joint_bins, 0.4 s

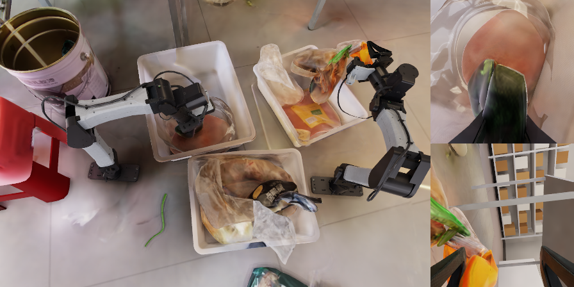R joints -13 68 47 20 -30 -84, 400 -455 321, 95 30 -2, 5 -10 99, 69. L joints -70 93 93 -72 -9 -9, 147 128 210, 25 -23 -94, -85 -52 -10, 23. Camera -282 28 1020, 39 2 -92, 6 -100 1

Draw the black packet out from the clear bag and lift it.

113 90 116 94 112 129 179 128 129 135 122 129 127 0
